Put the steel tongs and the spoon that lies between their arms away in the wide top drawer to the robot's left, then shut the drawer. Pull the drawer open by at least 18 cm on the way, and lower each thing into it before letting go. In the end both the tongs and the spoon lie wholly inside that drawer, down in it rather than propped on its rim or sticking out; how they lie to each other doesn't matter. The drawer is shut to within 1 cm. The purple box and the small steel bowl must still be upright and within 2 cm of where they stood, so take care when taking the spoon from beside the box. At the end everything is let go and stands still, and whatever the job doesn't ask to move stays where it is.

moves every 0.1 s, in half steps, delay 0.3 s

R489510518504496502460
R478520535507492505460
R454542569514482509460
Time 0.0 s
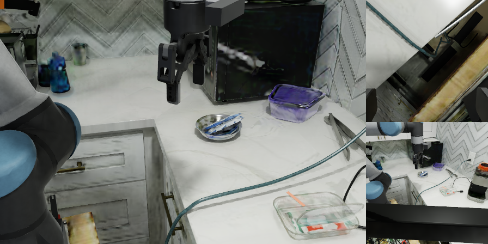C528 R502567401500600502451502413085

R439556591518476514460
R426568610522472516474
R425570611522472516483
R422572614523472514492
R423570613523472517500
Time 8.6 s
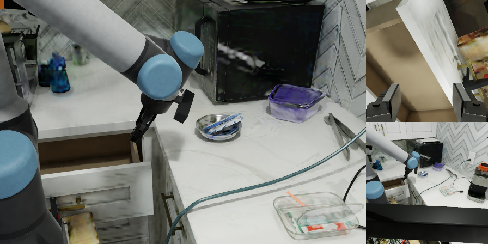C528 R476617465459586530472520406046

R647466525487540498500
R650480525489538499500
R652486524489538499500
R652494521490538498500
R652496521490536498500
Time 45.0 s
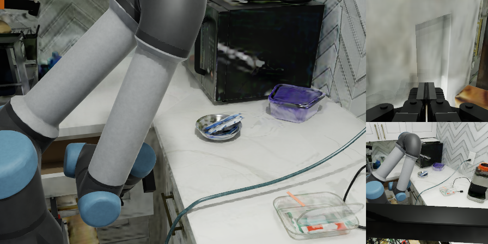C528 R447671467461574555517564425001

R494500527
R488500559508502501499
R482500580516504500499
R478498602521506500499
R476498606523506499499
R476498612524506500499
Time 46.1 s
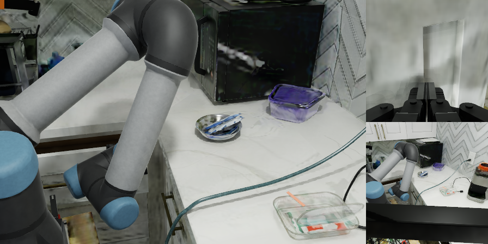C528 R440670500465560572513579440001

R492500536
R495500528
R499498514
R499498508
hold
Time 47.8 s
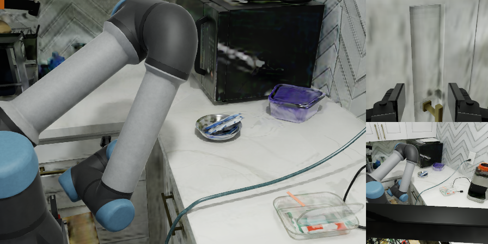C528 R438663495465557575512582444050

R502498499500500500510
hold
hold
hold
hold
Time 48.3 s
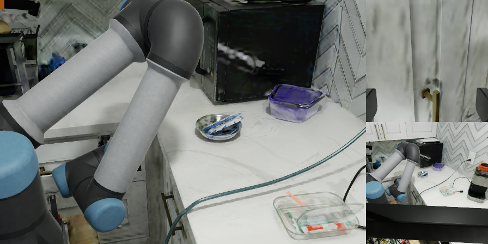C528 R438662492465557575512582444085

hold
hold
hold
hold
hold
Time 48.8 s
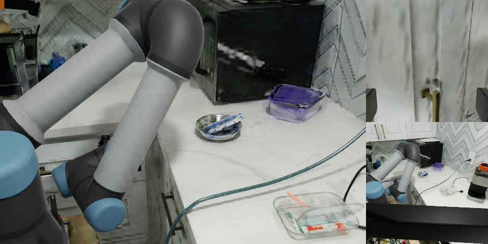C528 R438661492465557575512582444085

hold
hold
hold
hold
hold
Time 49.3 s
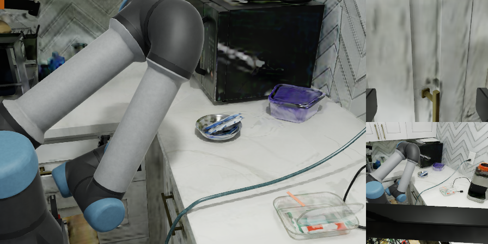C528 R438661492465557575512582444085

done
